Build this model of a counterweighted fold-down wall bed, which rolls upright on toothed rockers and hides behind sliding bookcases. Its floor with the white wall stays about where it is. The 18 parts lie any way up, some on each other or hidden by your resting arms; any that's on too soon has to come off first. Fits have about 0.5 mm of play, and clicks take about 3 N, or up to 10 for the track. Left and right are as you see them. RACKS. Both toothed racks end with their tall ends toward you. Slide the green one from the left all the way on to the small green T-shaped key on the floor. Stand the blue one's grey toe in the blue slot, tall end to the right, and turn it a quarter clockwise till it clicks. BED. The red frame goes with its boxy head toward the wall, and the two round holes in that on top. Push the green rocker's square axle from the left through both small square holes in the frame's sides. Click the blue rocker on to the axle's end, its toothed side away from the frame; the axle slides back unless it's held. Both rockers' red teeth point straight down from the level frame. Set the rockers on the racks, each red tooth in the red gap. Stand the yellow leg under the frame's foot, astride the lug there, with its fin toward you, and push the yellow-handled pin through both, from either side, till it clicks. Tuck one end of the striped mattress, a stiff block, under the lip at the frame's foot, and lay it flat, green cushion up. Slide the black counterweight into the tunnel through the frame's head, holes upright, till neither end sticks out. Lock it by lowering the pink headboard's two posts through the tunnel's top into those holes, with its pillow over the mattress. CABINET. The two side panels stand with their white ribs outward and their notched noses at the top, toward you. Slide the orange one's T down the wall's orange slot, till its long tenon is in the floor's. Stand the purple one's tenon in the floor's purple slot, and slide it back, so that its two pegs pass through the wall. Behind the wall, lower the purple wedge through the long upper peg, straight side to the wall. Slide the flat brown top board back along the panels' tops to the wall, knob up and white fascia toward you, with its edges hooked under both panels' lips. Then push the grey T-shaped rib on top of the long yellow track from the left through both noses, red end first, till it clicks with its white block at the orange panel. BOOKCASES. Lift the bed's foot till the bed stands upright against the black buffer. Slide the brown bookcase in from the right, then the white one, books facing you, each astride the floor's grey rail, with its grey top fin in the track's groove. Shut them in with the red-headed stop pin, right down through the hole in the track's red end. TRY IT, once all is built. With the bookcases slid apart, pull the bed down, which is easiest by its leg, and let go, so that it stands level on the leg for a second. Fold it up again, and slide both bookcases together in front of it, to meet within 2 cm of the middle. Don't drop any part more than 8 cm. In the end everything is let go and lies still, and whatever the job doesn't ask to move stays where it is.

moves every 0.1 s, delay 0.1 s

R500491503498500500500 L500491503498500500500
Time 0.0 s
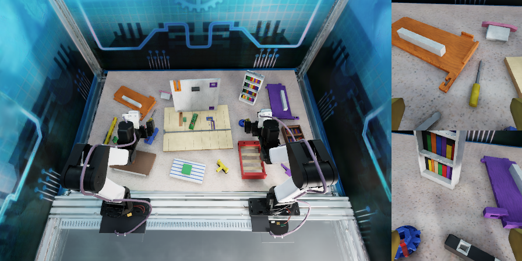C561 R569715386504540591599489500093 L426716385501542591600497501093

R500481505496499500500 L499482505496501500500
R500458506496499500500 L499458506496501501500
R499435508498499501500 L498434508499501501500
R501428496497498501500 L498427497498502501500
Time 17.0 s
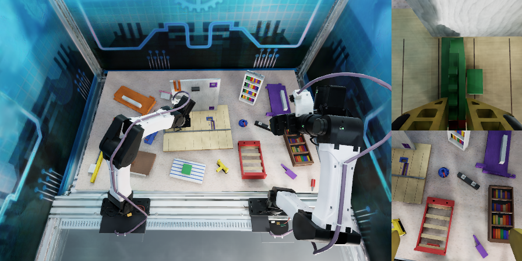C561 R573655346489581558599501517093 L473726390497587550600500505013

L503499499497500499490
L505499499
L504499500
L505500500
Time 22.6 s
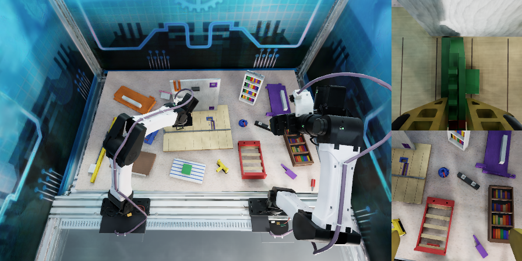C561 R573655346489581558599501517093 L474725390493588547600503508013

L510499496498502496490
L509499497498502496490
L508499497498502496490
L508499497498502496490
L508499497498502496490
L508499497498502496490
L508499497498502496490
L508499497498502496490
L508499497498502496490
L508499497498502496490
L509499497498502496490
L508499497498502496490
L508499497498502496490
L508499498498502496490
L507499498499502496490
L507499498499502497490
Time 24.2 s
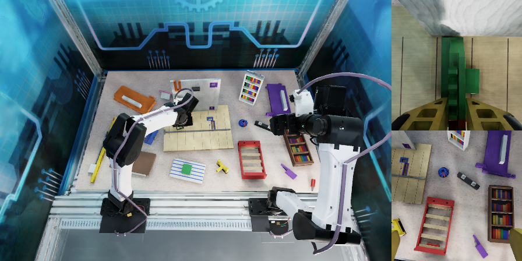C561 R573655346489581558599501517093 L475725390494589546600502508013

L507500498499502497490
L506500498499502497490
L507500498499502497490
L507500498499502497490
L506500498499502497490
L507499498499502497490
L507500498499502497490
L506500498499502497490
L503500499499502497490
L500499499499503496490
L498500500498503496490
L495500500498502496490
L493500500499502497490
L490500500
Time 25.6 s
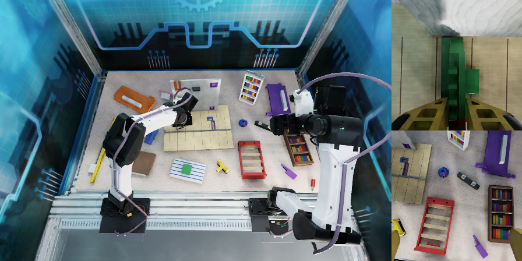C561 R573655346489581558599501517093 L475725390496589545600501508013

L489501500
L489501500
L489501500
L489501499
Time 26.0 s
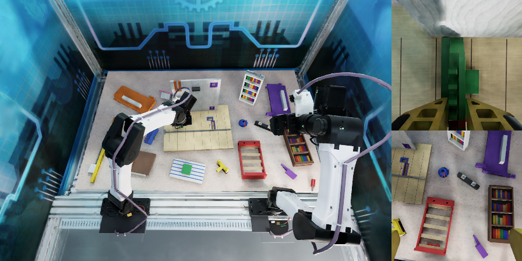C561 R573655346489581558599501517093 L474725390498590545600499507013

L489501499
L489501499
L489501499
L489501499
L489501499
L489501499
L489501499
L489501499
L489501499
L489501499
L486501499
L484501499
L483501499
L483501498
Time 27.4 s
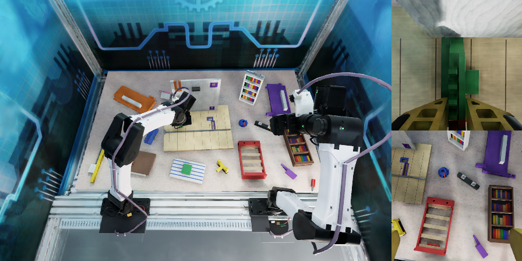C561 R573655346489581558599501517093 L474725390499589545600498506013

L483502498
L483502498
L483502498
L483502498
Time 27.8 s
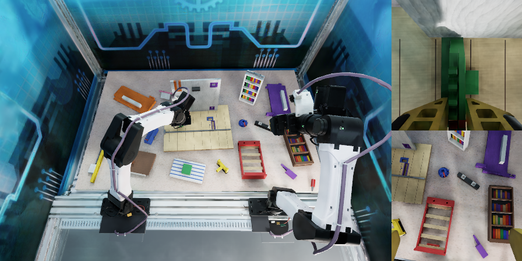C561 R573655346489581558599501517093 L474725390500589545600497506013

L483502498
L483502498
L483502498
L483502498
L483502498
L483502498
L483502498
L483501498
L487502497
L491502497500499503490
L494502497
L496502498
L496501498
L496501498
L496501498
L496501498
L497501498
L497501498
L498501498
L499501498
hold
L500501499
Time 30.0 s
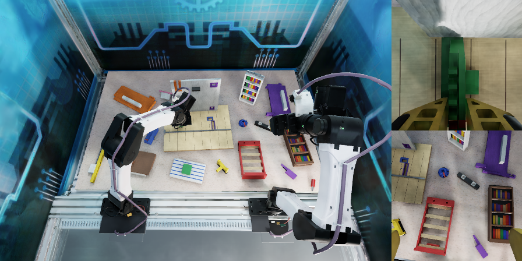C561 R573655346489581558599501517093 L474725390499589545600498506013

hold
L501501500
L503501499
L506501499
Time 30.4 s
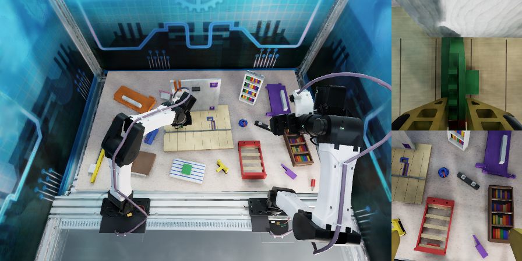C561 R573655346489581558599501517093 L474725390498589545600499507013

L509501499
L511500499
L510500500
L509500501500501497490
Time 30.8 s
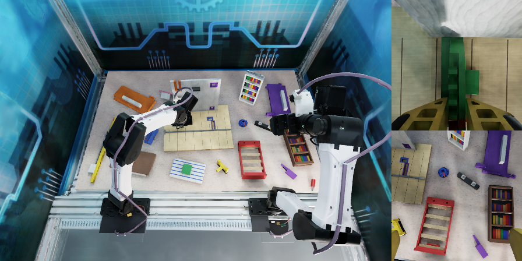C561 R573655346489581558599501517093 L475725390495589545600502508013

L509500501500501496490
L509500501500502496490
L509500501500502496490
L509500501500502496490
L509500501500502496490
L509500501500502496490
L509500501500502496490
L509500501500502496490
L509500501500502496490
L509500501500502496490
L509500501500502496490
L509500501500502496490
L509500501500502496490
L509500498500502496490
L509500495501502496490
L510500495501502496490
L509500494500502497490
L510500494500503497490
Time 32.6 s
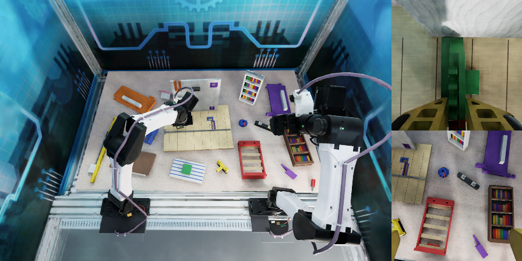C561 R573655346489581558599501517093 L475725390494589545600502509013

L510500495500503497490
L509500496500503497490
L508500497500503496490
L508500497500503496490
L508500497500503496490
L508500497500503497490
L508500497500503497490
L508500497500503497490
L508500497500503497490
L508500497500503497490
L508500497500503497490
L508500497500503497490
L508500497500503497490
L508500497500503497490
L508500497500503497490
L508500497500503497490
L508500496500503496490
L509499496500503496490
L509500495500503496490
L509500494500503496490
L510500494500503497490
L511500494500503497490
L510500495500503496490
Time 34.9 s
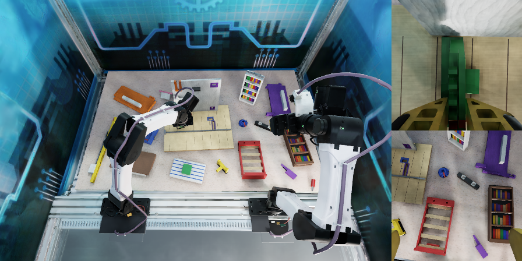C561 R573655346489581558599501517093 L475725390494589545600502509013

L508500496500502496490
L507500497500502496490
L506500497500502496490
L506500497500502496490
L506500497500502496490
L506500497500502496490
L506500497500502496490
L506500497500502496490
L506500497500502496490
L506500497500502496490
L506500497500502496490
L506500497500502496490
L506500497500502496490
L506500497500502496490
L503500498500502497490
L500500499499503497490
L498500500499503497490
L495500500499502497490
L492500501499502497490
L490500502499502497490
L489500502499502497490
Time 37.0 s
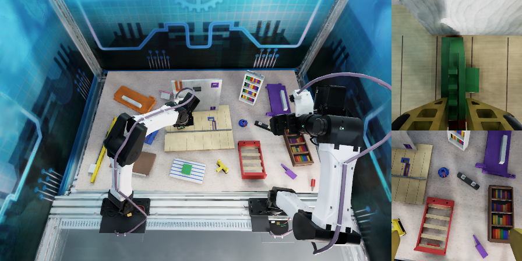C561 R573655346489581558599501517093 L476725389495589545600502508013

L489501501
L489501501
L489501501
L489501501
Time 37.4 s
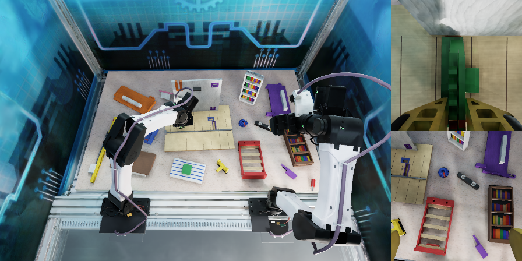C561 R573655346489581558599501517093 L476725389497589545600500507013

L489501501
L489500501
L489501501
L489501501
L489501501
L489501501
L489501501
L489501501
L489501501
L486501501
L483501501
L482501500
L483501500
L483501500
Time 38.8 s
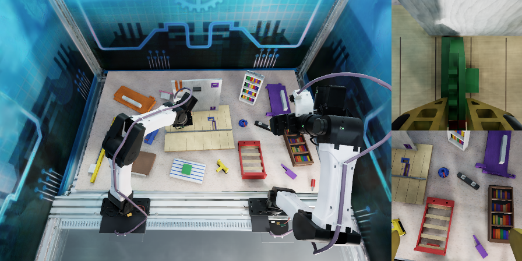C561 R573655346489581558599501517093 L476725389499589545600498506013

L483501500
L483501500
L483501500
L485501499
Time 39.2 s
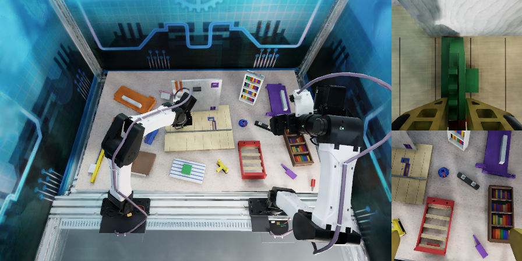C561 R573655346489581558599501517093 L475725390500589545600497505013

L486501499499498503490
L487501499499498504490
L487502499499497504490
L488502499499497504490
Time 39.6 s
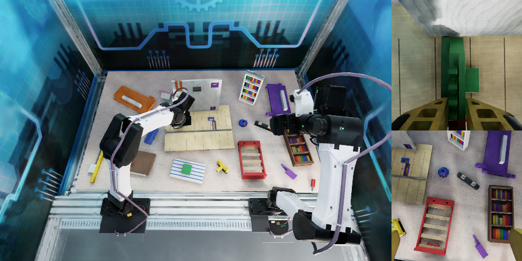C561 R573655346489581558599501517093 L475725390503589545600495503013

L488502499499497504490
L489502499500497504490
L491501499500498503490
L492501498500498503490
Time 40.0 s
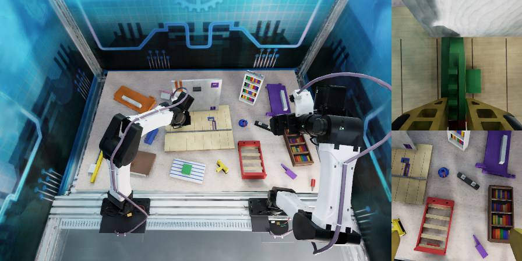C561 R573655346489581558599501517093 L475725390503589545600495504013

L493501498500498503490
L494501498500498503490
L495501499500499503490
L497501499
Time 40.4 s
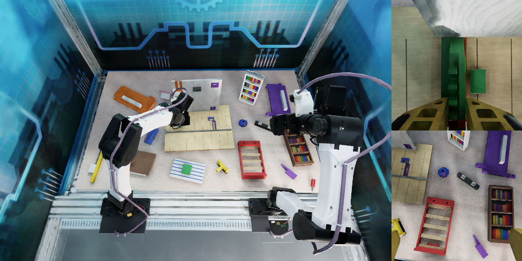C561 R573655346489581558599501517093 L473725390501589545600496505013

L498501498
hold
hold
hold
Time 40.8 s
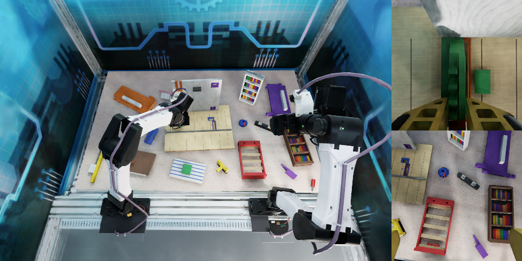C561 R573655346489581558599501517093 L472725390499589545600498505013

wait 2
L504501498497500500509
L507502497496500500500
L509502496495500500500
L514500502497500498500
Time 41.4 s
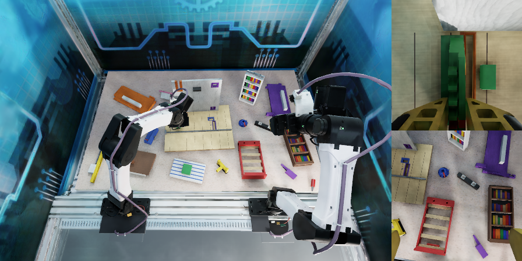C561 R573655346489581558599501517093 L471726388497591542600500506013

L518498509501501497500
L519499510502501496500
L518499510503502496500
L518499511503502496500
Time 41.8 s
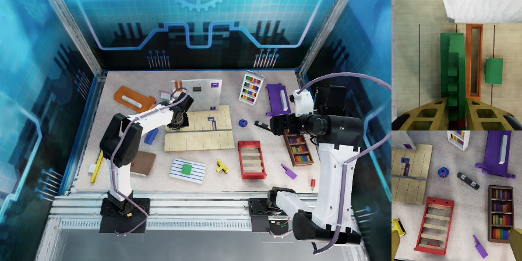C561 R573655346489581558599501517093 L470726387495592539600502508013

L518499511503502496500
L518499511503502496500
L516499509503502496500
L513499507502502496500
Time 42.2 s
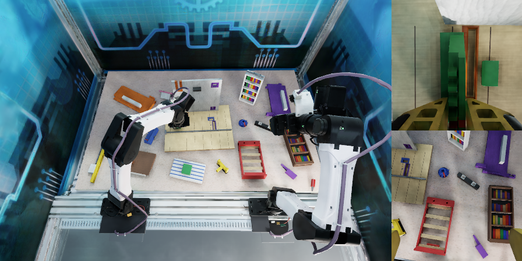C561 R573655346489581558599501517093 L472726387495592539600502507013

L510499506502501496500
L509499506502501497500
L507499505502501497500
L506498504502501497500
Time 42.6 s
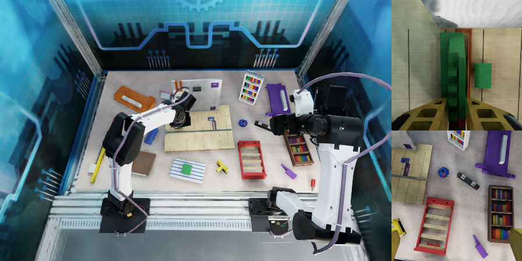C561 R573655346489581558599501517093 L473726388496592540600501507013

L504499503
L502499502
hold
hold
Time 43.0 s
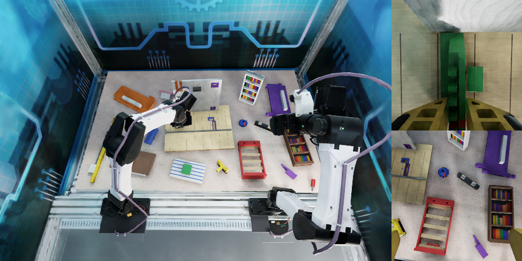C561 R573655346489581558599501517093 L475726389499591541600499506013

L498499500
L497499499
L497499499
L497500499
L498500499
L498500499
L498500499
R495505513502502505500 L498500499
R489508526504504509500 L498500499
R480519545505507517500 L498500499
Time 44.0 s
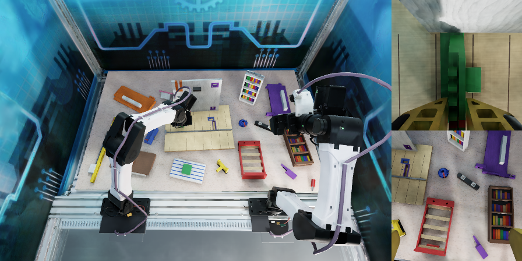C561 R573656347489580558599502516093 L475726389499591541600498506013

R472524558506509523500 L498500499
R464531565506510529500 L498500499
R457532567507511533500 L498500499
R452531560507510535500 L498500499
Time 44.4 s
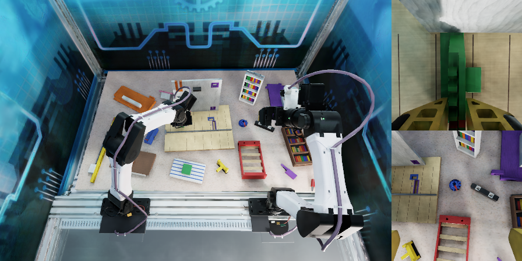C561 R565668360479578559598520509093 L475726389499591541600498506013

R448527554507510537500 L498500499
R443528544505509539500 L498500499
R439530536503508541500 L498500499
R436532522499506543500 L498500499
